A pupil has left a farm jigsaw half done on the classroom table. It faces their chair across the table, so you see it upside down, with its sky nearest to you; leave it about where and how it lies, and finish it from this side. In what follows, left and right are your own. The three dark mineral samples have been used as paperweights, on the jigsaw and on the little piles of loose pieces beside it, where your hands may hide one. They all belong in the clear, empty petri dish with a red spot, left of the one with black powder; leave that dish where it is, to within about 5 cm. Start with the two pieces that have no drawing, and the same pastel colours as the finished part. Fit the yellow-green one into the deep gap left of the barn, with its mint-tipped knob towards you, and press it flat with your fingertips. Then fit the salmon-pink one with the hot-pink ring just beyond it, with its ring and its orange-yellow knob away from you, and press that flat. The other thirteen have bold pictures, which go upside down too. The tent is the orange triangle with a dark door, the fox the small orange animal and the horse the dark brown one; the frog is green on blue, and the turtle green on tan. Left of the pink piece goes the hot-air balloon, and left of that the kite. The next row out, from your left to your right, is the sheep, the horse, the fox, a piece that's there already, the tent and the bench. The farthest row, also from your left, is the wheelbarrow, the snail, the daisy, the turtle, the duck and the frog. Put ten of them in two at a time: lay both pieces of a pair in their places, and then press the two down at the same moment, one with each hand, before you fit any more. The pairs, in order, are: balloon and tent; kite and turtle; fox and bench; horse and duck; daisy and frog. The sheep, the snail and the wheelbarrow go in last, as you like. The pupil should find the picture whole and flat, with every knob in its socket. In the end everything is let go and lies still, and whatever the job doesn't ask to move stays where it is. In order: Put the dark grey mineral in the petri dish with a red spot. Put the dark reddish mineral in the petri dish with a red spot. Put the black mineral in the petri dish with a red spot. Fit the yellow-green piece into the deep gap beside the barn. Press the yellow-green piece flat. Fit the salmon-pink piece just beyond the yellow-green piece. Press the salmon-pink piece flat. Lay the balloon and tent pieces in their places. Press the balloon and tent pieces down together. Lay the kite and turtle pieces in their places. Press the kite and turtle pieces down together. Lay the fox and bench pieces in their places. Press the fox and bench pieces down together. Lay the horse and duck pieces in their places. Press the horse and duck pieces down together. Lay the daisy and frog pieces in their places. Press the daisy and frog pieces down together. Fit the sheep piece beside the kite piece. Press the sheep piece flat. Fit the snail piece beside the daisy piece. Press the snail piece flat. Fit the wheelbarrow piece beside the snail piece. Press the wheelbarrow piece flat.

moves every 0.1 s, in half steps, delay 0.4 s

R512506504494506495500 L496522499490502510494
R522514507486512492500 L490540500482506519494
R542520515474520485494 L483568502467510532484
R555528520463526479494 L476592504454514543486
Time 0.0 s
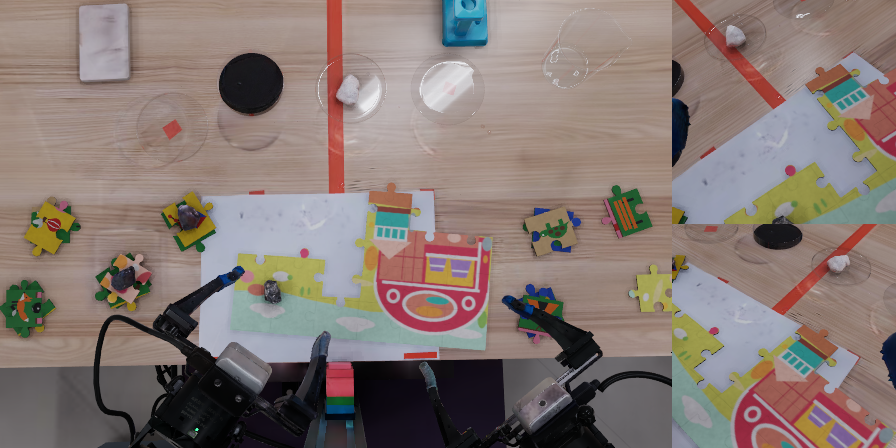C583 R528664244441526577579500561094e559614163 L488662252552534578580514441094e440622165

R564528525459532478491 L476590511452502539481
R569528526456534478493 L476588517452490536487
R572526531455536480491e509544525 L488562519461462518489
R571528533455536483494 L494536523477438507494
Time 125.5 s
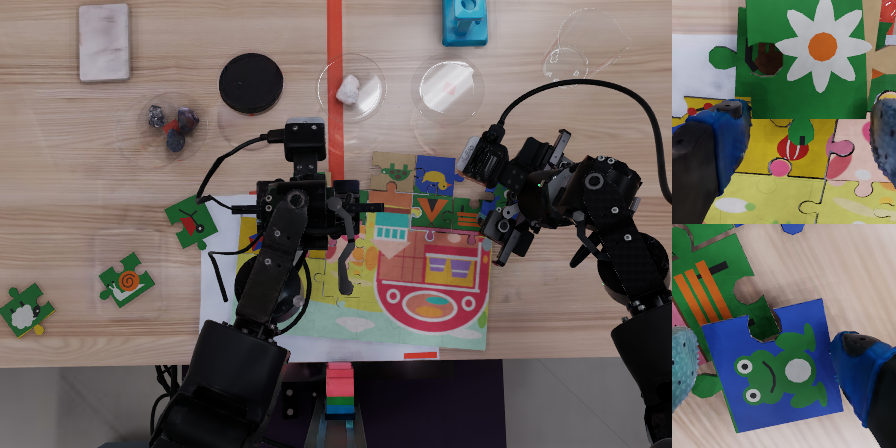C583 R546706282474596513544500590052e572635226 L493707280501599516600499499046e471647221

R494502518 L492502527505500507500
R493494512e500490513 L488498519505500507500
R494492511e504490511 L492496514
R496490512 L493498509
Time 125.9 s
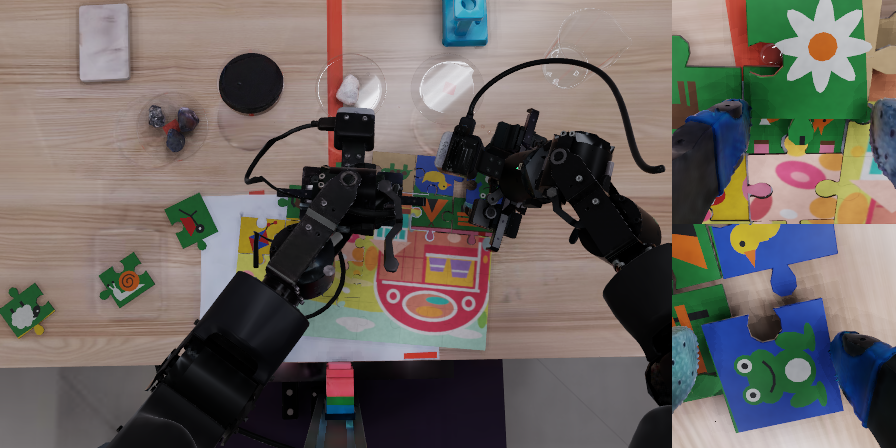C583 R542710286473596510531499595052e571632237 L504711284503599516600499492046e471644231

R497490513 L491498508
R494490513 L491498508
R495494509 L492498507
R496496505 L496498505
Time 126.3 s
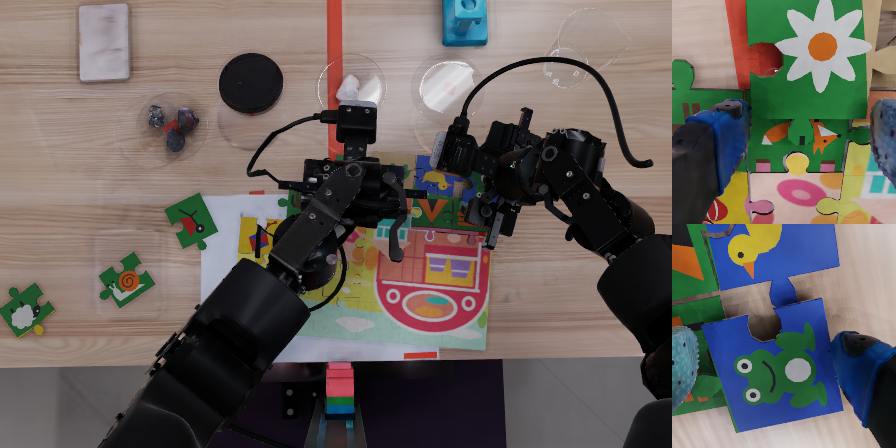C583 R542711286474596509530500595052e569631238 L504711286501598518600500492046e471643234

L498500503
hold
hold
hold
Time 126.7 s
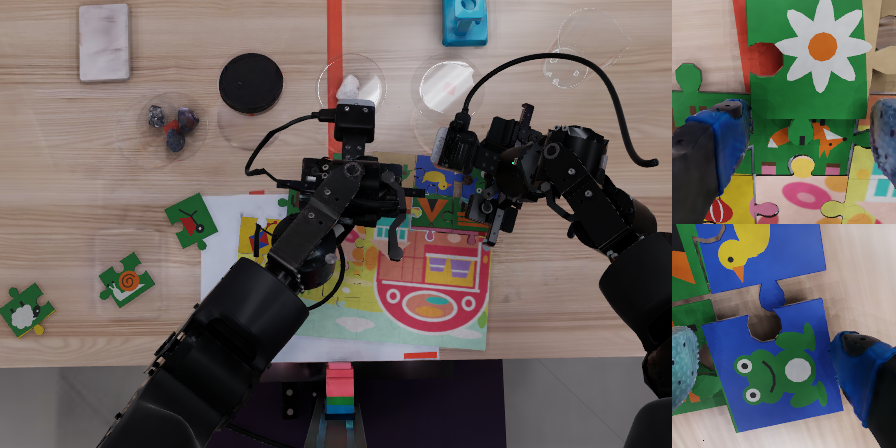C583 R541710288473596510530499595052e570631239 L503711286500598518600501492046e471643234

hold
R493508502500502503500 L502508504500502500500
R488516506499502504500 L504514511501504498500
R493514502 L500508510
R497506500 L499500507
hold
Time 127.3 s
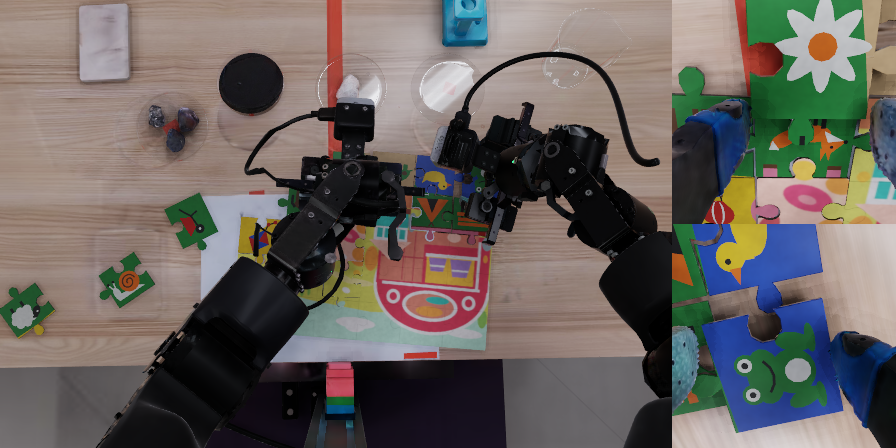C583 R541710288472595511531499595052e569631239 L503711287500598519600501492046e471642235

R502502497
hold
hold
hold
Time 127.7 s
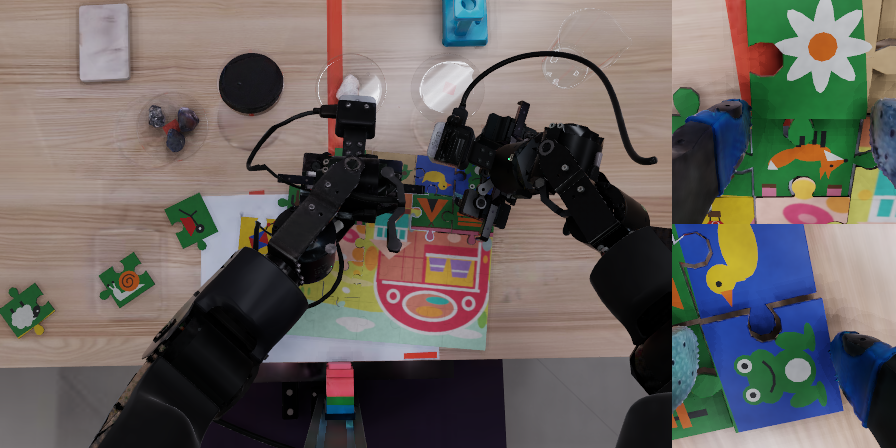C583 R540712289470595511532499595052e567631240 L503713288501598520600501491046e471641237

hold
hold
hold
R498502499
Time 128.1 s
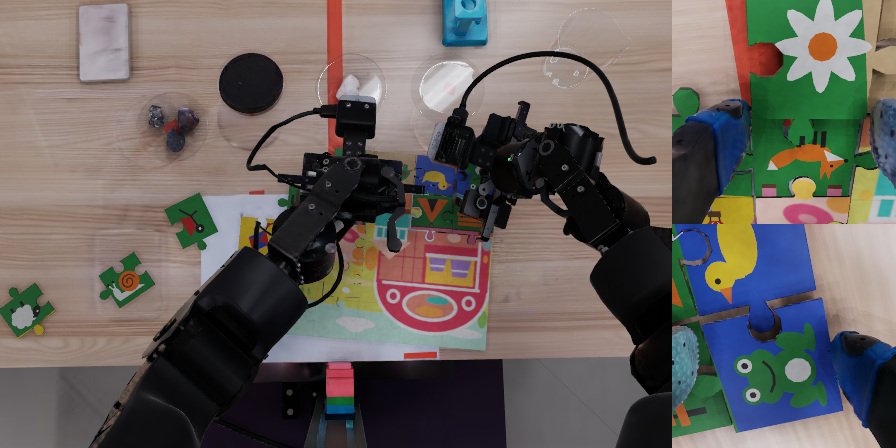C583 R540712289471595511532499595052e567631240 L503713288501598520600501491046e471641237

R498502499499498502500
hold
hold
R498498503
R498498503
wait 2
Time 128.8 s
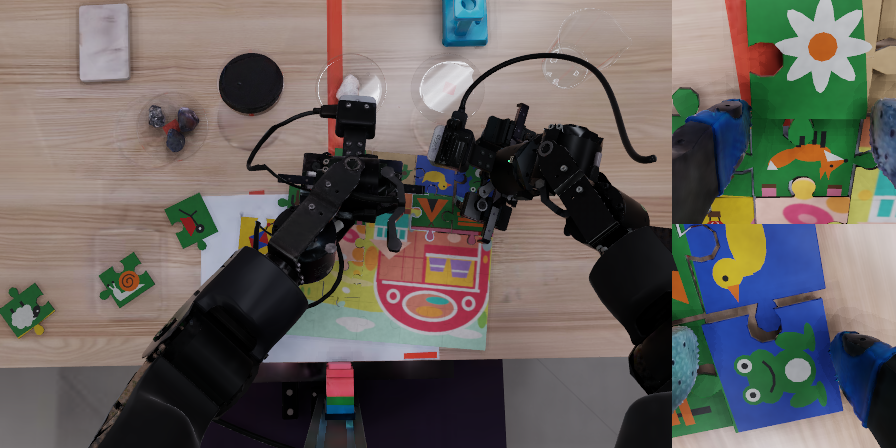C583 R540712288470595510531500595052e567632240 L503713288501598520600501491046e471641237

hold
hold
R498500499500500500514 L500500500500500500514
R500500500500500500509 L500500500500500500509
hold
